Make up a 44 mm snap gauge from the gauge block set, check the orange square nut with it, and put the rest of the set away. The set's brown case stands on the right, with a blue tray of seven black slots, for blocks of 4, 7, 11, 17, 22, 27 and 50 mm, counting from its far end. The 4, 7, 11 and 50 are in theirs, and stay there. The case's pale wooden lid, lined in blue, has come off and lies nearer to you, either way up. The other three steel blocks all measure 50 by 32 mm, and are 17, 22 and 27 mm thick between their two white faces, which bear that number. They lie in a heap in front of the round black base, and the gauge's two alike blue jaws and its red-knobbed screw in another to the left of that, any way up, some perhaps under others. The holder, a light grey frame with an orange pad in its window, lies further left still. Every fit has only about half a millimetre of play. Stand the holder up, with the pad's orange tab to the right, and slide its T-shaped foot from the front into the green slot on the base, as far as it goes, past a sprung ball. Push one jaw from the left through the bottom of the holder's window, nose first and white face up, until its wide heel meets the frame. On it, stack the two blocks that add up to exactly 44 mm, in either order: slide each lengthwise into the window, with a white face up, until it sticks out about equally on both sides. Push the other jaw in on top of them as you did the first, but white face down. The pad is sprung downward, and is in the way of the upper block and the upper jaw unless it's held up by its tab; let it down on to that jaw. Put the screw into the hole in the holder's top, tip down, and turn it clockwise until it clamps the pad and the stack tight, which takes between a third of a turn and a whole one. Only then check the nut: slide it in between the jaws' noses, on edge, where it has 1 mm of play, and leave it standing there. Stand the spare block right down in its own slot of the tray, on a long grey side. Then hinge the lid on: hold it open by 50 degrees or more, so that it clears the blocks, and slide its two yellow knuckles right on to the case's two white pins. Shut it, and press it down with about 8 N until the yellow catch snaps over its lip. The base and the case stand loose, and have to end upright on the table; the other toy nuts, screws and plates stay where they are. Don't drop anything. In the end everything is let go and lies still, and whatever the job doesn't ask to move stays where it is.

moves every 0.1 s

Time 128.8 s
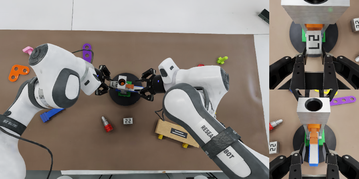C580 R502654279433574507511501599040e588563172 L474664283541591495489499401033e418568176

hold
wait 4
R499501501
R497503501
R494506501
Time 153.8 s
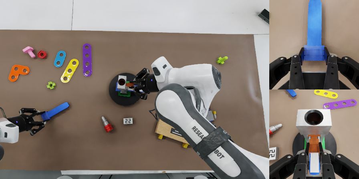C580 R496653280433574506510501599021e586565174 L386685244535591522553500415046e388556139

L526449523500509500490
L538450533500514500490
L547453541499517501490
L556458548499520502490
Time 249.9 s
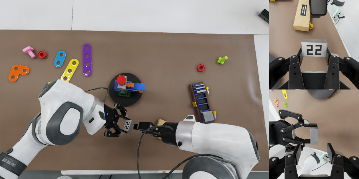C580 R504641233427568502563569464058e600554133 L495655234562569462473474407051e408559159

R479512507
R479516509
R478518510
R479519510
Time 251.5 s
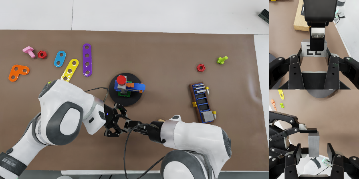C580 R495651233427569503563568463058e595554141 L495655234562569463473474407051e408559159

R500500503
R502498501
R503497499
R502497498
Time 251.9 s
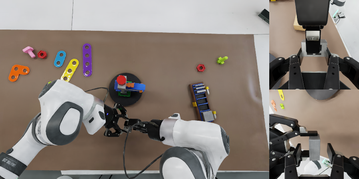C580 R495651235427569503563568463058e594554142 L495655234562569463473474407051e408559159

R502497497
R502497497
R502497497
R502497497
R502497497
R502498497
R502498497
R502499497
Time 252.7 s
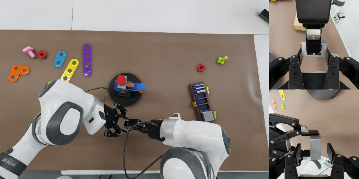C580 R495650235427568503563569463058e595554142 L495655234562569463473474407051e408559159

R502500497
R502501497
R502502497
R502502498
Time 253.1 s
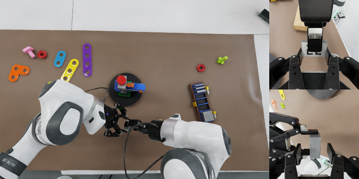C580 R495650234427568503563568463058e595554141 L495655234562569463473474407051e408559159

hold
hold
R500499500500501500460
R499499501500501500460
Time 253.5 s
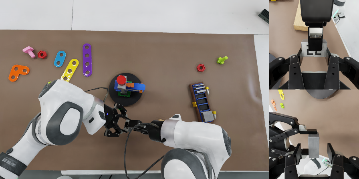C580 R495651234427569503563568463050e595554141 L495655234562569463473474407051e408559159

R499499501500501500460
R499500501500501500460
R499500501500501500472
R499500501500501500478
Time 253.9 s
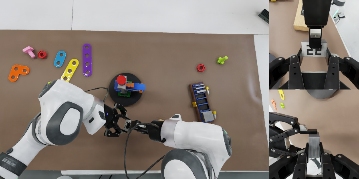C580 R495650234427569503563568463023e595554141 L495655234562569463473474407051e408559159

R499500501500501500478
R499500501500501500478
hold
hold
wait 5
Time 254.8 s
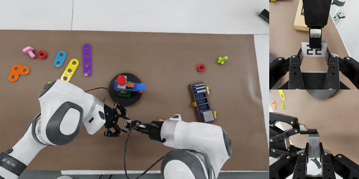C580 R495650234427568504563568463023e595554141 L494655234562569463473474407051e408559159

hold
L500500500500500500528
L500499500500500500528
L499499500500500500528
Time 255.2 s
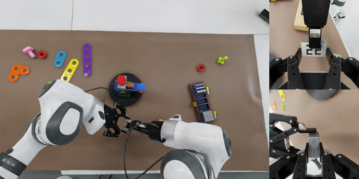C580 R495651234427569504562568462023e595554141 L494655234562569463473474407064e408559159

L499499500500500500521
L498498501500500500509
L496498502
L492494504
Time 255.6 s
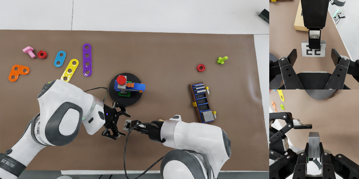C580 R495651234427569504562568461023e595554141 L494654234562569463473475407079e408559159

L488490506
L477485508500500501500
L469481509500500502500
R502498500 L454481508502500504500
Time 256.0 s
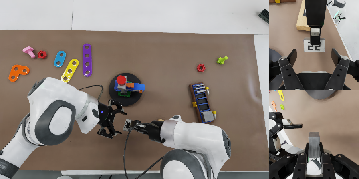C580 R495651234427569504562568461023e595554141 L490650237564569465475475406079e407558156

R504499499 L442482506504500507500
R514500500499500499490 L426487501506500510500
R524500501498501497490 L415492496508500512500
R541502505494505494490 L406497490510500514500
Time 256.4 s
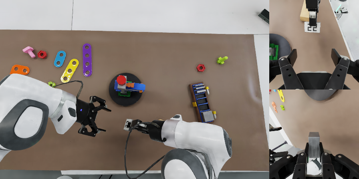C580 R497651235428569504562568460023e595554140 L471644240560575471480479404079e404556149

R557505507492508490490 L401499486511500515500
R573507511488512486490 L403501484511500515500
R583508514486515483490 L408501483510501514500
R590510517485518481490 L421503484509501512500
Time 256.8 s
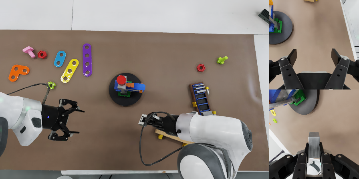C580 R516653241438578504565554447023e598554138 L445642239551584482486488402079e402555136

R593511520484520480490 L433504485507502511500
R594513521485522479490 L450506487505503509500
R593513522485523478490 L462507489504503507500
R591512525487524478490 L474507492502504506500
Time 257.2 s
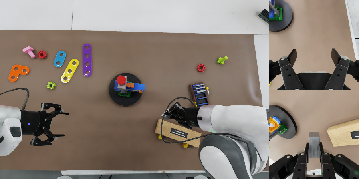C580 R543657247456590504560532426023e599554137 L433641237547588488488492401079e402556128

R589511526488525478490 L481508493501504505500
R589513529489525478490 L485508495501504504500
R589515531490525478490 L486508495501504504500
R585520532491524479490 L486508495501504504500
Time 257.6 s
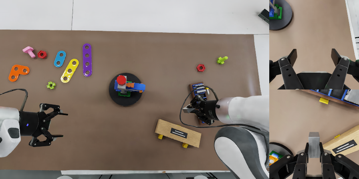C580 R569658254477597505543514411023e599554140 L432642237546588488488492401079e402556128

R581523532492523480490 L486508495501504504500
R570528528493520483490 L489506496501503503500
R560531524494517485490 L492503498
R545534519495513488490 L496501499
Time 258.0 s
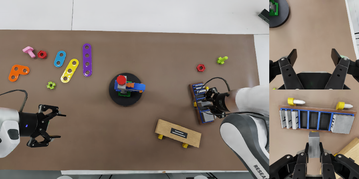C580 R588664261493600502526504404023e600555148 L429643236543589487485492401079e402556128

R534535516497509490490
R522533512498506493490
R516531509499503495490
R512524507499502496490
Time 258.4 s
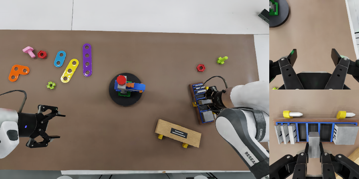C580 R593672263496600500521501402023e601556154 L429643235542590487485493401079e402556127

R512519505499501496490
R512514504500501496490
R512510504500501496490
R512509503500501496490
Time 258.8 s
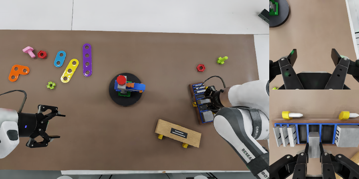C580 R593674263496600500520501402023e601556156 L429643236542590487485493401079e402556127

R512508503500501495490
R512508502500501495490
R512508502500501496490
R509508502
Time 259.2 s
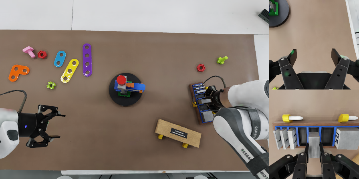C580 R594675264499600501520501402023e601556156 L429643236542590487485493401079e402556127

R506507501
R503504501
hold
hold
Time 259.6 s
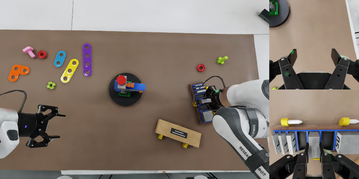C580 R596677264500600500519500402023e601557158 L429643236542590487485493401079e402556127

R499498500
R499498500
R499498500
R499498500
R499498500
R499498500
R499498500
R499498500
R499498499
R499498499
R499498499
R499499499
R499499499
R500499498
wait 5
R500500498
R500500498
R500502498
R500504498499500499490
R500506498
R500508499
